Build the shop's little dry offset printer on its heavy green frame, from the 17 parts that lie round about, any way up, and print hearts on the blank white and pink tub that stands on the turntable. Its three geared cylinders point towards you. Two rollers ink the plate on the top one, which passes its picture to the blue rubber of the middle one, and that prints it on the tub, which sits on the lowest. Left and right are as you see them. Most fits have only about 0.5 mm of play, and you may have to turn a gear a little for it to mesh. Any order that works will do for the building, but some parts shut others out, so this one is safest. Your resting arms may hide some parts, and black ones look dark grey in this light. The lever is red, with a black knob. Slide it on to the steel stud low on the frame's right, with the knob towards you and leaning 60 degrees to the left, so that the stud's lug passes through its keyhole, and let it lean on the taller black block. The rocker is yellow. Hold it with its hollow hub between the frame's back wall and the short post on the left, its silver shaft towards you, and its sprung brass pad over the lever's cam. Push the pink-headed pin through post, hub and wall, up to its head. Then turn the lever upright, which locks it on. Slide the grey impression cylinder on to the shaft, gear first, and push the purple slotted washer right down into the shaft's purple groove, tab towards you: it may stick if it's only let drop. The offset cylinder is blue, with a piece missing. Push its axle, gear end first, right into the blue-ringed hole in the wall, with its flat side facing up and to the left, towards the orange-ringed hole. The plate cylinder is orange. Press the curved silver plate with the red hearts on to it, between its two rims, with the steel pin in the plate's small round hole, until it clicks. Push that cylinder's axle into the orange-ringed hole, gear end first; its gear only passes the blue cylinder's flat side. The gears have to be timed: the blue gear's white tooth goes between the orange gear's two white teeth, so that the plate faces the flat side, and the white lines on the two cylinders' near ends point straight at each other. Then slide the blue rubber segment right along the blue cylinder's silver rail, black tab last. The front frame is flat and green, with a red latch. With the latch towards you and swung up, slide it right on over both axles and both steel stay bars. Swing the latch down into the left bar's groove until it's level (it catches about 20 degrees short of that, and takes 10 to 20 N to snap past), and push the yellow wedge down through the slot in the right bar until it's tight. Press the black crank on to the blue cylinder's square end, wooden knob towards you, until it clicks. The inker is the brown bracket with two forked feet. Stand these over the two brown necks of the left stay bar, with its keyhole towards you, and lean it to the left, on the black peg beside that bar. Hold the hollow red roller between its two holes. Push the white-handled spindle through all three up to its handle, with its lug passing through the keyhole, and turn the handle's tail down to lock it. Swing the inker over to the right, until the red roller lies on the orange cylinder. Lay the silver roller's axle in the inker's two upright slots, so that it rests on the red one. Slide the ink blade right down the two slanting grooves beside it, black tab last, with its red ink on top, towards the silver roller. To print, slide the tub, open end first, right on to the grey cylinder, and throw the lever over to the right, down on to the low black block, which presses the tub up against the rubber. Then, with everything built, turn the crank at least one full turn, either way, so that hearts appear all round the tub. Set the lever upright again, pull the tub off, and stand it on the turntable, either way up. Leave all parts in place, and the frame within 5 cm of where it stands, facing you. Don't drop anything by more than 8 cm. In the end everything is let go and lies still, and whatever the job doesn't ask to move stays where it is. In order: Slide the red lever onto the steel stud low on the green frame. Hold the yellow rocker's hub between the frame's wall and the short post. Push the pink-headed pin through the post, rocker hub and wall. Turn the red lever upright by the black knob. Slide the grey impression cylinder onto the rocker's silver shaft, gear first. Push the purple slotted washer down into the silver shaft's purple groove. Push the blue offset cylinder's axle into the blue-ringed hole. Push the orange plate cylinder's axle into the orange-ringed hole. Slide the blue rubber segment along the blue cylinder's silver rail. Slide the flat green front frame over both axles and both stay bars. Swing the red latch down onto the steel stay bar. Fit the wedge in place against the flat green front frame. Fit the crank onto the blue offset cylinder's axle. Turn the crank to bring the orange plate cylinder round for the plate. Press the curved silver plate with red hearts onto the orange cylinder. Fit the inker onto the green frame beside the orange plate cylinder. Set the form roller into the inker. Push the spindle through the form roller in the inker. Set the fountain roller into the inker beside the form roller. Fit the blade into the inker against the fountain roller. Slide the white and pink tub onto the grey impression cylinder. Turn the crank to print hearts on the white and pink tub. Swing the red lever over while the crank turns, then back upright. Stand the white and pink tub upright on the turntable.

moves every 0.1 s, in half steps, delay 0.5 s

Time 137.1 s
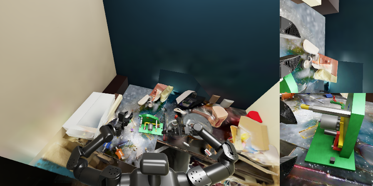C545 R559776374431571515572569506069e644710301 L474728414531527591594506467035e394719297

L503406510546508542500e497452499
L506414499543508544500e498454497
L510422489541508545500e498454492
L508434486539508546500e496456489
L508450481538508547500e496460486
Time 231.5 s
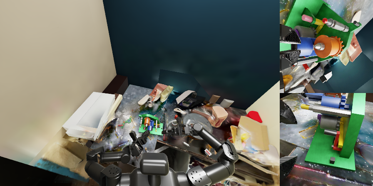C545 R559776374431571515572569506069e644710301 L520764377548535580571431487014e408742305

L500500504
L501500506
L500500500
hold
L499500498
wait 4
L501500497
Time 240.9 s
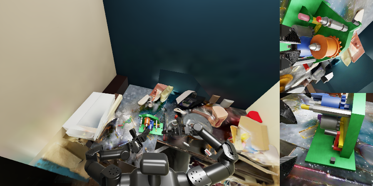C545 R559776374431571515572569506069e644710301 L521763381551537578570430488014e408739307

L500500504
hold
hold
hold
L499500503500498500522
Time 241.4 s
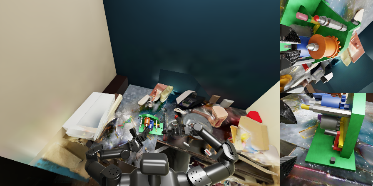C545 R559776374431571515572569506069e644710301 L521763382551537578570430488014e408739307

L498500501500500500522
L500500500500500500519
L499502498500500500508
hold
hold
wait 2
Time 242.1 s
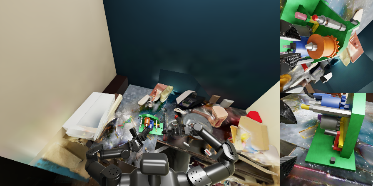C545 R559776374431571515572569506069e644710301 L521763383550537578570430488033e408739308

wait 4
L500500493
L499500487
L497502483501500502500
L498502485
L499502487
L499502487
L498502492
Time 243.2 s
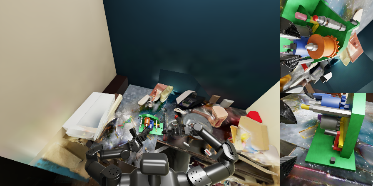C545 R559776374431571515572569506069e644710301 L521763382550536578570430487035e408740307

L500502493501504506500
L500502493504508511500
L499500494505508513500
L499500494504506511500
L502500496509510518500
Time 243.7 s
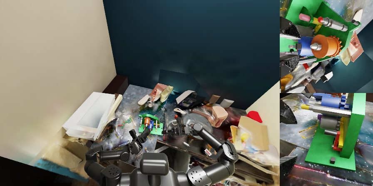C545 R559776374431571515572569506069e644710301 L520763379550536579571430487035e407739306

L502502499513516525500
L499502503514516527500
L498502504512516528500
L499502503513516530500
L499500505515516528500
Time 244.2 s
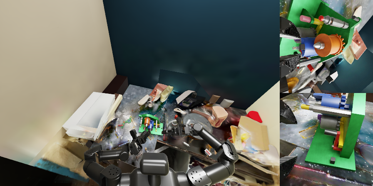C545 R559776374431571515572569506069e644710301 L521765377551539576577440479035e406736306

L500502504515516528500
L500502504515516528500
L500502504514516527500
L502500503514518527500
L504500502513518530500
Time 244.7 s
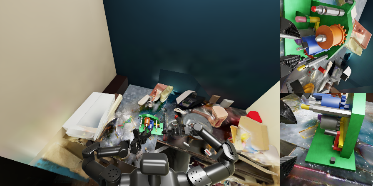C545 R559776374431571515572569506069e644710301 L521766376553544573585464460035e404730309

L503500505515516528500
L503498505509510515465
L502498503503502505465
L501498502500500500475
L500500500500500500494
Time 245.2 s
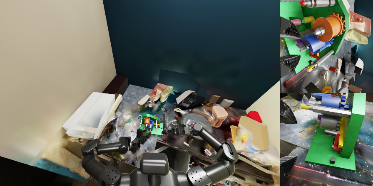C545 R559776374431571515572569506069e644710301 L521767376552549570583492444035e405725313

hold
hold
hold
hold
hold
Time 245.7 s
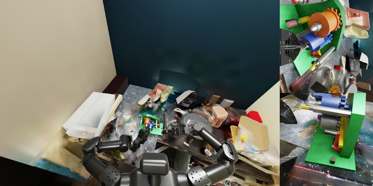C545 R559776374431571515572569506069e644710301 L521767376552550570580499441000e406723315

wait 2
L502500503
L501500506
L502498508
L504498507498502501500
L506498506
L504496507
L504498502
L503500505
L504500507
L504498507
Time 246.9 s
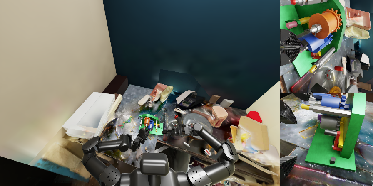C545 R559776374431571515572569506069e644710301 L521767378551550570581500441000e406722316

L504498507
L503498505
L503498505
L506498506
L504498507
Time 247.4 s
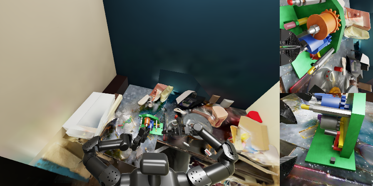C545 R559776374431571515572569506069e644710301 L521767380551551569581500441000e407722316

L504498507
L503498505
L505498504
L504500507
L504498507
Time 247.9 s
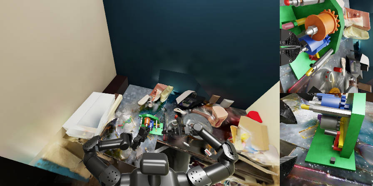C545 R559776374431571515572569506069e644710301 L522767381551550569580500441000e407722317

L504498507
L506498506
L504500507
L503498505
L504498507
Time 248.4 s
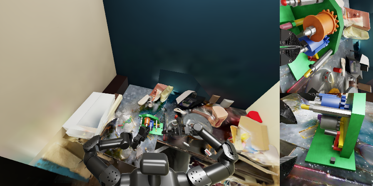C545 R559776374431571515572569506069e644710301 L522767383551551569581500441000e408722318

L504498507
L503498505
L503498505
L504498507
L504498507
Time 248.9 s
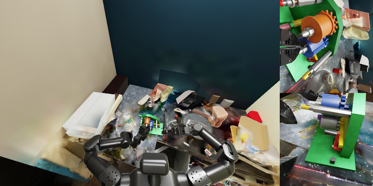C545 R559776374431571515572569506069e644710301 L522767384551550570581500441000e408722318

L505498509
L502496511
L500500500
L500500500500500500500
hold
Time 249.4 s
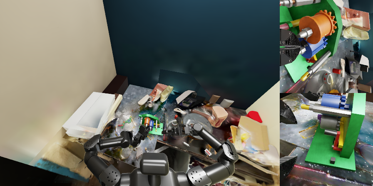C545 R559776374431571515572569506069e644710301 L523767385552551569580500440000e409722319

hold
hold
R499482491
R500464484
R500436472
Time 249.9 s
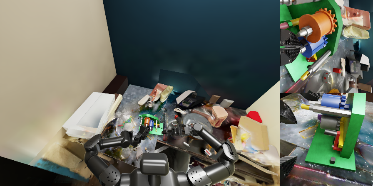C545 R559776374431571515572569506069e645709300 L523768385552551569580499440000e409722319

R500420465
R499446479
R500482496
hold
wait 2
L498498489
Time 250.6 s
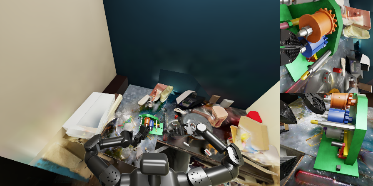C545 R559763368431571515572569506069e646706296 L523768385552551568580499440000e409722319

L496498477
L495498468
L496502474
L479480468494510501540
L457456458488516503540
L432434468487522505534
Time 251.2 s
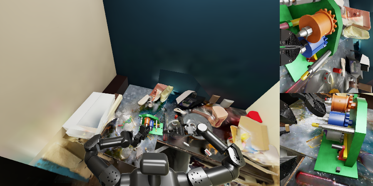C545 R559763368431571515572569506069e647706295 L523767384552551569580500440000e408721318

L422430474485528506516
L436448494491518505506
L457470507496508505500
L473490498493508504500
L473488502495508503500
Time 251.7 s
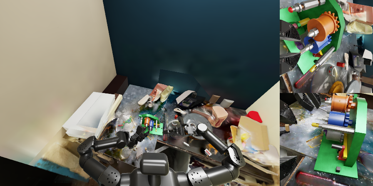C545 R559763368431571515572569506069e647706295 L515761374558558557572495431036e401714311

L472490500495508503500
L473492502496506505500
L476492503496506505500
L486494499
L485498502498504501500
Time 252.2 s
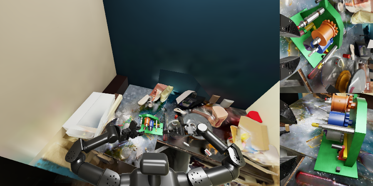C545 R559763368431571515572569506069e647706295 L504753373563564545563492423042e395705302

L484502500497506502500
L482500506498504504500
L486498504498504504500
L488500503
L489500502498504504500
